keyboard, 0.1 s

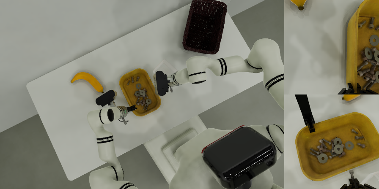R 92 912 146, -30 95 1, -12 -5 99, 5. L -54 957 18, 28 95 9, 85 -29 44, 9. Camera 1007, 0 99 10, 100 0 0

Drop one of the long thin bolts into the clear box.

R> d12 w18 k1 e1 x5 L> x4
